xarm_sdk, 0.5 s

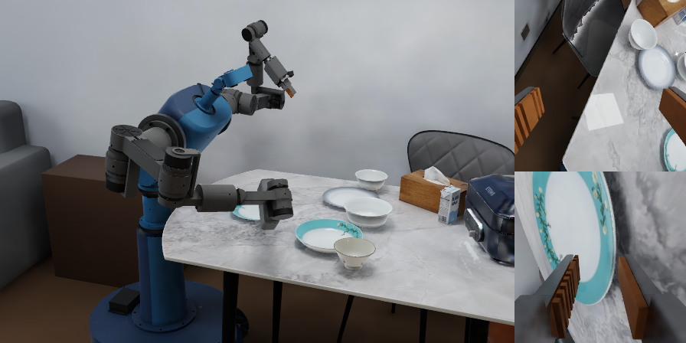R 441 -82 43, -38 67 -64, 31 -56 -77, 23. L 354 496 315, 66 -5 -75, 37 -85 37, 68. Base. Head 0 67. Camera 998 -1647 796, -33 88 -34, 94 35 0
right.set_servo_cartesian([441.0, -82.1, 43.0, -130.0, 0.5, 29.3])
right.set_gripper_position(284)
left.set_servo_cartesian([354.2, 495.5, 315.3, 153.6, -32.7, 38.5])
left.set_gripper_position(850)
base.move(0.0, 0.0, 0.0)
head.move(-0.1, 67.0)

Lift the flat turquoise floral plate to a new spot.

right.set_servo_cartesian([440.3, -79.8, 36.1, -130.0, 0.5, 29.3])
right.set_gripper_position(278)
left.set_servo_cartesian([354.5, 495.4, 315.1, 153.6, -32.7, 38.5])
